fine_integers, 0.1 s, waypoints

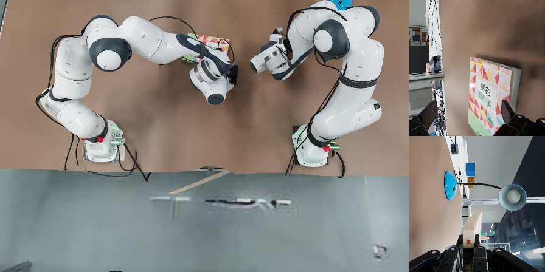R 520 -508 129, 57 -82 -1, 1 0 100, 17. L 384 -48 110, 86 -5 -52, -51 2 -86, 88. Camera -298 11 1268, 23 0 -97, 2 -100 0
52044,-50768,12894,15242,4818,4734,1731,38389,-4795,11002,-15625,16448,-9347,8760

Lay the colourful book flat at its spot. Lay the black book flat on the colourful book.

52268,-47336,12944,15115,5203,5126,21,38394,-2122,13839,-16914,16580,-8125,8759
